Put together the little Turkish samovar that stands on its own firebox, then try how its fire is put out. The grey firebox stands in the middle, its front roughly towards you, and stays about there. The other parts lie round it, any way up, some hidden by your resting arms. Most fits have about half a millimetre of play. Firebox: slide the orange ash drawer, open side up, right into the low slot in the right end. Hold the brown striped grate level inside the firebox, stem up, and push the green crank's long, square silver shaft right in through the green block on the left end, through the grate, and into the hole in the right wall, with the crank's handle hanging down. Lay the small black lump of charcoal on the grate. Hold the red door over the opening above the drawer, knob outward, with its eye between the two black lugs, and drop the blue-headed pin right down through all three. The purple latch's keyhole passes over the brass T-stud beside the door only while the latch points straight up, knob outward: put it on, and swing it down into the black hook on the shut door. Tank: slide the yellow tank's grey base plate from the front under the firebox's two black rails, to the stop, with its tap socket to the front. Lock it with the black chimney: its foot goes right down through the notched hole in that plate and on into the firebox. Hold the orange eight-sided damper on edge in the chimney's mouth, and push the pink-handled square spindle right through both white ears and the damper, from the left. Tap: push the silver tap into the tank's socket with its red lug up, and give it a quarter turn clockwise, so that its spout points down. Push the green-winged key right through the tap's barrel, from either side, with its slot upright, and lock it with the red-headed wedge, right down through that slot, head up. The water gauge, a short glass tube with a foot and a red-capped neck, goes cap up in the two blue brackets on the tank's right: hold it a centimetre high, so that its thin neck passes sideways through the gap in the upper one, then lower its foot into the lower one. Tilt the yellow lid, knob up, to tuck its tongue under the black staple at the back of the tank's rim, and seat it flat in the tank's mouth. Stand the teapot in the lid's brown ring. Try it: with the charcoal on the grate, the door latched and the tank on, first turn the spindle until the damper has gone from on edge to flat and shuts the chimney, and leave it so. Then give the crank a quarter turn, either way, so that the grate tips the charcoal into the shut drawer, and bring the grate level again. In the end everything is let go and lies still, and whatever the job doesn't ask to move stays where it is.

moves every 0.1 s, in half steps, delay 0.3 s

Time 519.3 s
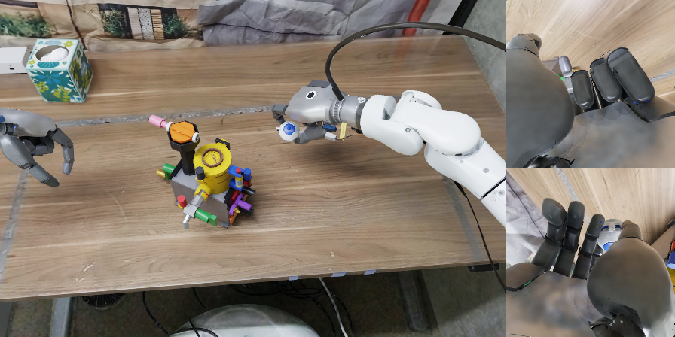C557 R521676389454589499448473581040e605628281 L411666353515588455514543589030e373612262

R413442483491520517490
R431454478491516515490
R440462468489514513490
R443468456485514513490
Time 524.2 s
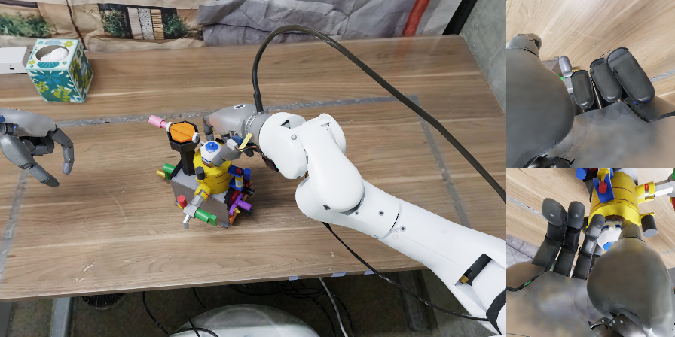C557 R483667366434575494489498599040e586639290 L411666353515588455514543589031e373612262

R500500500502500500525
R500500498500500498521
hold
hold
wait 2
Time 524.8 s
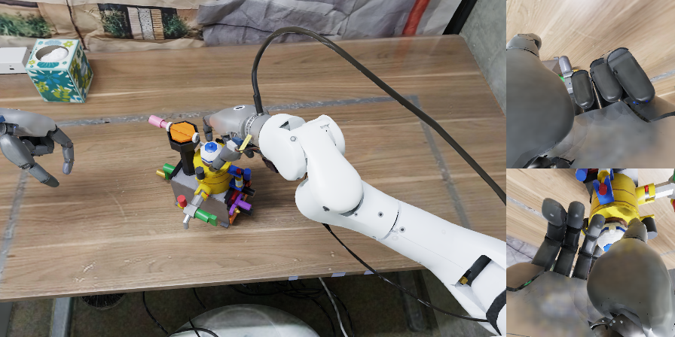C557 R483667366435575494489498599058e586639290 L411666353515588455514543589031e373612262

hold
hold
hold
hold
R508486501 L519482511498508506509
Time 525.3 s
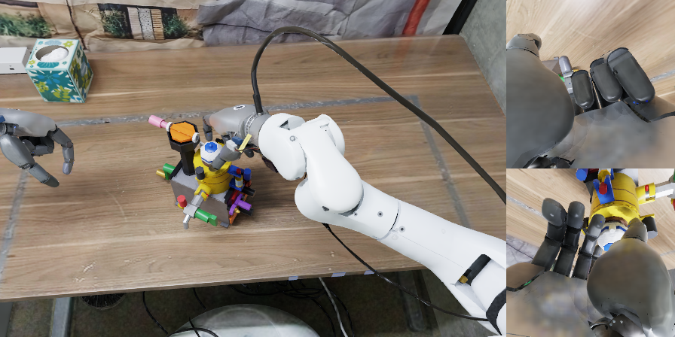C557 R483667366435575495489497599058e586639290 L411666353515588455514543589031e374612264

R516470501 L539464524495514512509
R522462507 L556450538497518510505
R529464512504500498500 L556452538497518510500
R537470514504500496500 L556454538497516510500e521470573
R539472514502498494500 L554454537497516510500e522460571
R555482519503496488500e542458505 L550460535495516512500
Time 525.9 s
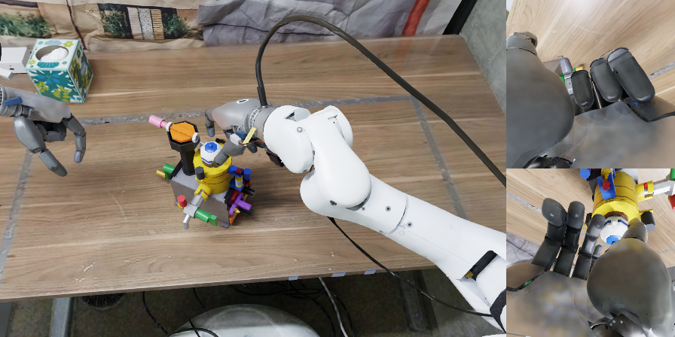C557 R486661366435575494488497599058e588636291 L419659358502587450519548585039e377611274

R570492526507494484500e552452499 L552466535495514512500
R580498533509494483500 L554464535495514512500
R555500521505496488500 L535474524498510508500
R559504520503496486500 L535480524498510508500
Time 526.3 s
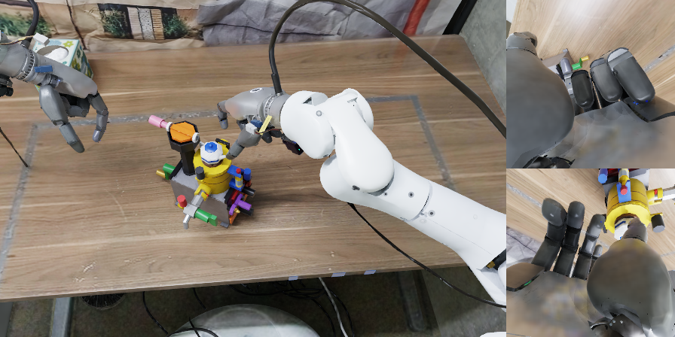C557 R495658369440580493484496599058e594631291 L429651365491585448524552582039e383606287

R567508518503494484500 L544482529495512512500e537446554
R583510523505494482500 L558476536495516514500
R559506518503496486500 L537484524497510510500
R559510512503496486500 L535494524495510510500
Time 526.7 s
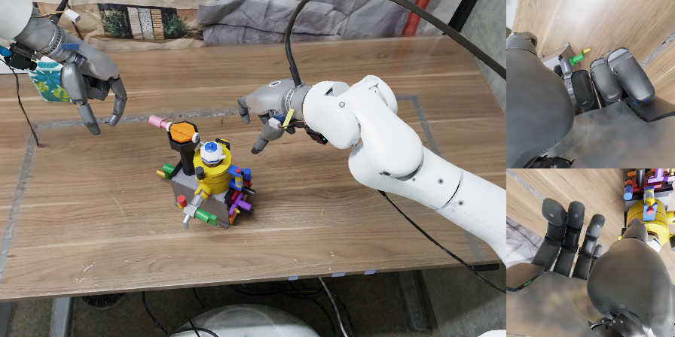C557 R506660371448585492479496598058e601625289 L437646370482583447527556578039e389598297

R568514508503492484500 L544502531495514512500e567454552
R583516511501492482500 L560500538495520514500
R562512508501496488500 L532500526497512512500
R560510506501496486500 L529516522495510512500
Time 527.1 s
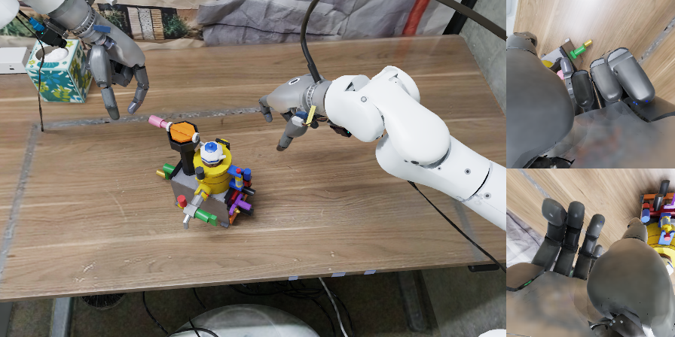C557 R518661374457590492473496596058e607620286 L446644376472580447530560574039e399590307

R566514500501492484500 L534532526495512512500e598482538
R582518501501490482500 L548540529493516514500
R560512504501494486500 L523528521495508512500
R560512498499494486500 L505512510500500506500
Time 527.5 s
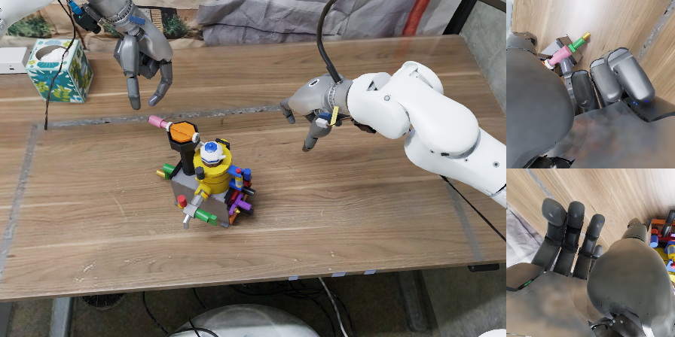C557 R529663374467594490467498595058e612614282 L455647381460576448533564569039e415585316

R567510492499490484500 L494502504
R580510495501492482500
R560506498501494486500 Le512488501
R548506495499494488500e505498484 Le514486503
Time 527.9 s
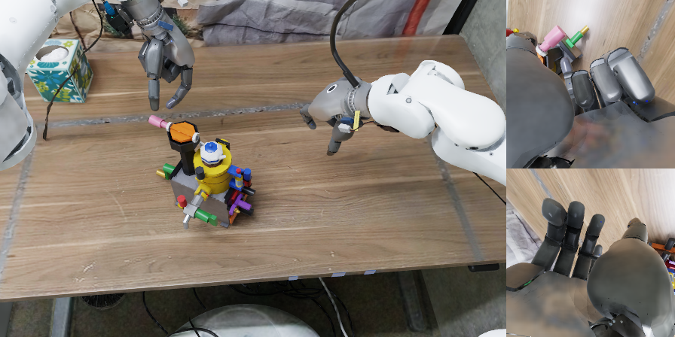C557 R541666373478597489461502592058e615609278 L458650384455573449532567567039e429584320

R542504495499494490500e505504484 L488502501e514490501
R540504495499496492500 Le514494501
R534504494499496492500 Le516494501
R530502496498496494500 Le516494501
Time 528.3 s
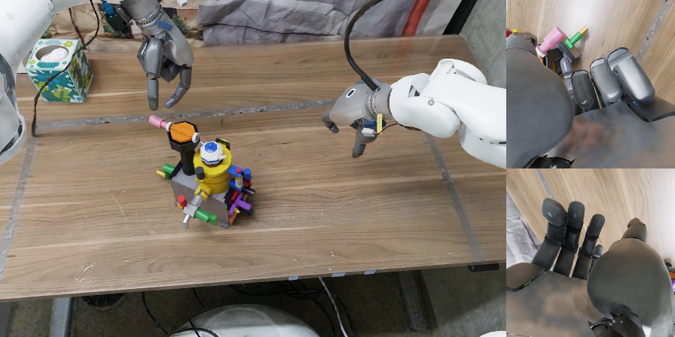C557 R551666372487598488457505590058e618605275 L457651384454573449532567567039e429582320

R524502496500496494500 Le516496501
R524500498e499514490 Le516496501
R520502497500498496500e497522492 Le516498501
R516504495498498498500 Le516498501
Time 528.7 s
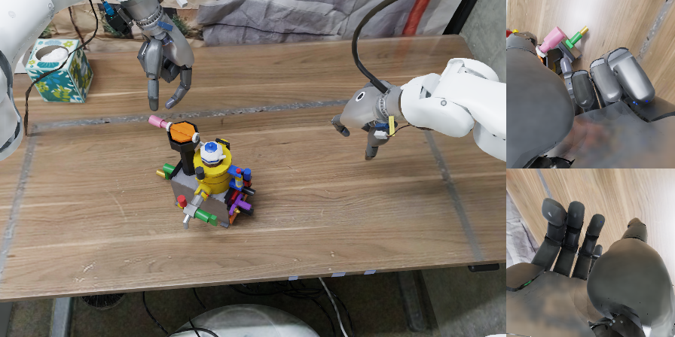C557 R556667371491599487454508589058e619604273 L458650383455573449532567567039e429581320

R516504495498498496500 Le516500501
R514502497 Le516500501
R510502499e496518498 Le514502501
R506502500e496520498 Le514504501
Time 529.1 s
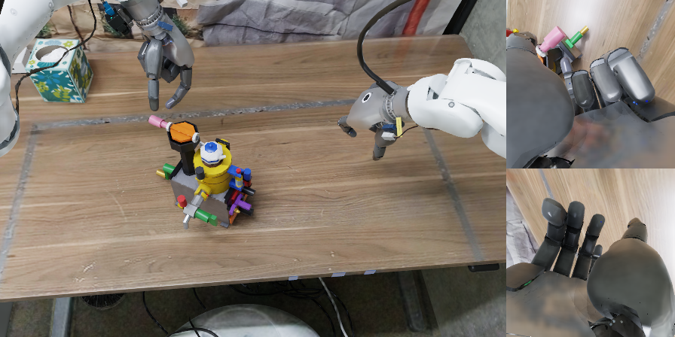C557 R559667371494599487453509588058e618606272 L458650384454573449532567567039e429580320

Le512506501
Le512506501
R504502498 Le512506501
R504502498 Le512506503
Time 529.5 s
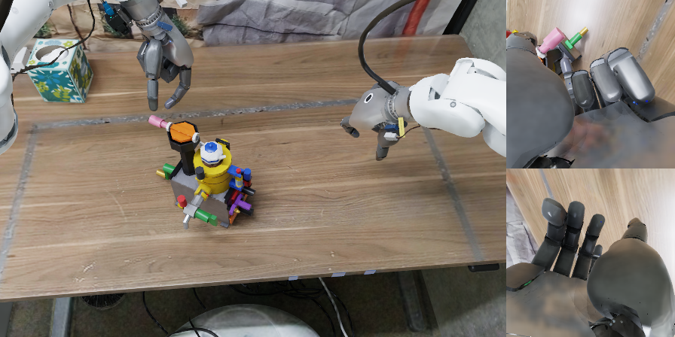C557 R559667371495599487453509588058e618608272 L457650384455573449532567567039e430579320

Le512506503
Le512508503
Le512508503
Le512508503
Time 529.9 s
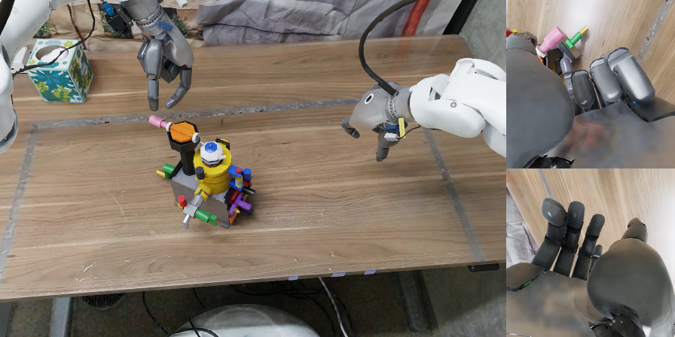C557 R560667370495599487453509588058e618608271 L458650384455573449532567567039e430579320

Le512508503
Le512508503
Le512508503
Le512508503
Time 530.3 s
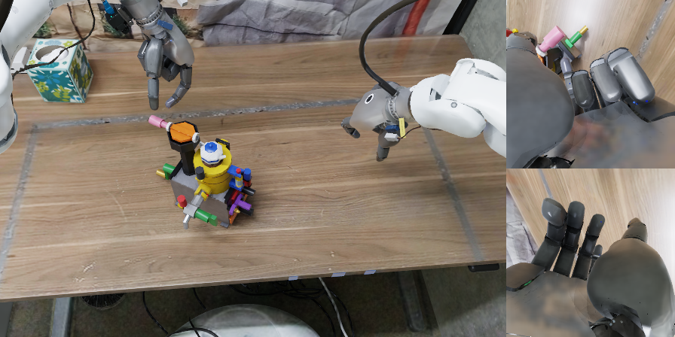C557 R560667370495599487453509588058e618608271 L458650384455573449532567567039e430579320

Le512508503
Le512508503
Le512506501
L494514498492502503500e570542506
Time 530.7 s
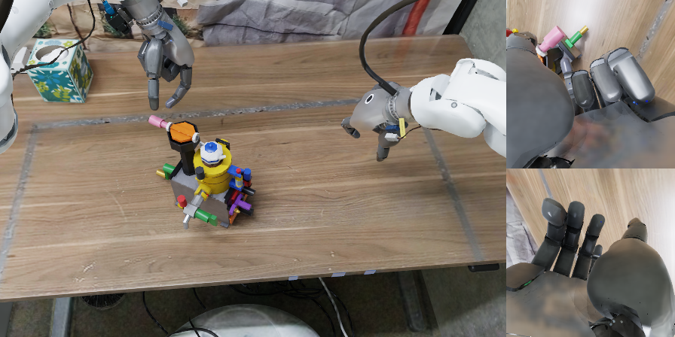C557 R560667370495599487453509588058e618608271 L458650384455573449532567567039e431580320

L491524487492502507500e574550505
L492524494496500508500e542536503
L478512501499498510500
L492502501
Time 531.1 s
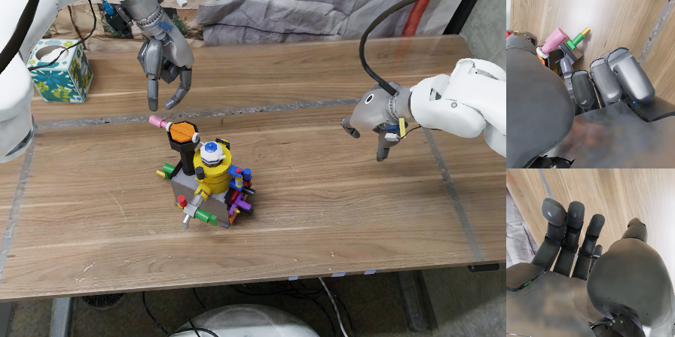C557 R560667370495599487453509588058e618608271 L460652382455572447534569564039e435582320

hold
hold
hold
hold
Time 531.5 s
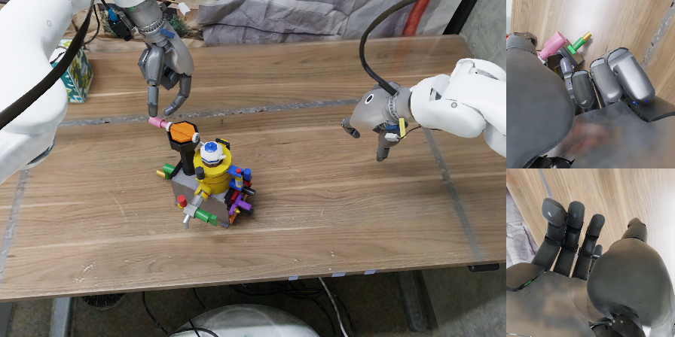C557 R560667370495599487453509588058e618608271 L457654382452570446531570564039e439584320

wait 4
L503482510
L505464514506498498500
L509468513
L504484506
L502496502
hold
hold
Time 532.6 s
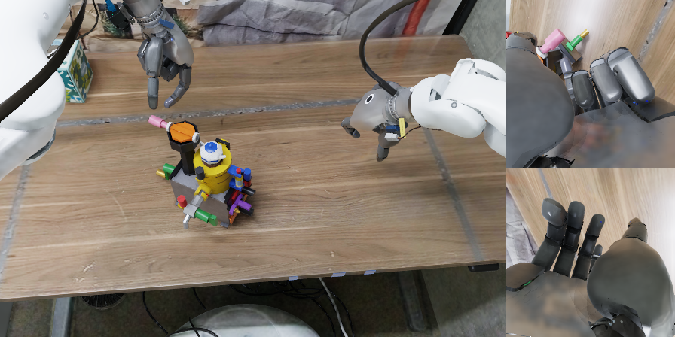C557 R560667370495599487453509588058e618608271 L457650384453571447530569566039e440583321

hold
hold
hold
hold
hold
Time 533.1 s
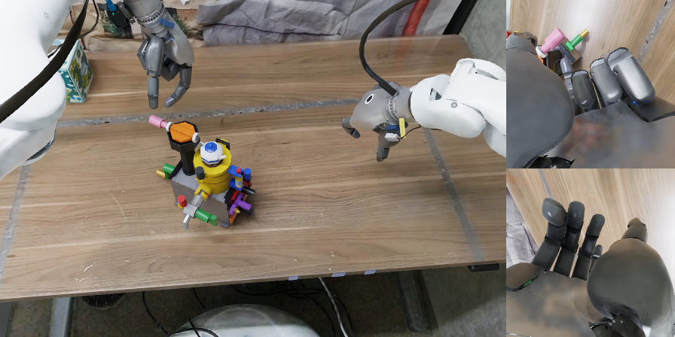C557 R560667370495599487453509588058e618608271 L458649384453571448530569566039e440583320

hold
L502506496501510510500
L502512494503522518500
L506508494503516512500e502486500
L504508496503514512500e494478500
L494510494503518518500e498476498
L496510494501516516500
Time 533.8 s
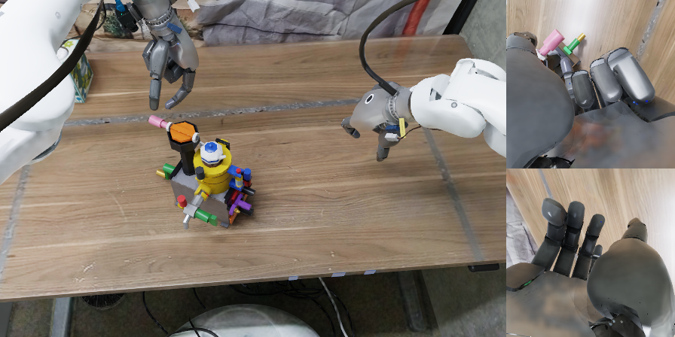C557 R560667370495599487453509588058e618608271 L459651383444569454532570564039e442582320

L506510492501516512500
L504514494503520516500e506478498
L502510492501516512500
L502504496502506506500
